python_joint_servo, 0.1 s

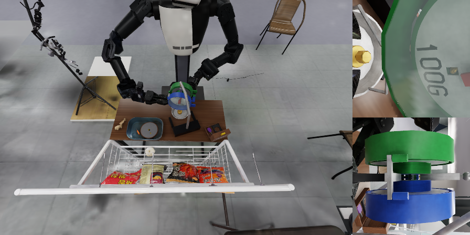R joints -39 -54 77 -77 -59 -36 49, 427 -105 174, 19 98 -5, 98 -19 1, 11. L joints -7 32 -46 -120 38 33 24, 420 -16 84, 72 -49 -50, -56 -83 1, 39. Camera 955 -73 953, -46 1 -89, 3 100 0
right.servo_j([-0.688, -0.951, 1.342, -1.340, -1.035, -0.631, 0.850])
right.gripper.move(0.011)
left.servo_j([-0.119, 0.560, -0.802, -2.099, 0.657, 0.577, 0.411])
left.gripper.move(0.039)

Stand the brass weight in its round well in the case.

right.gripper.move(0.000)
left.gripper.move(0.041)
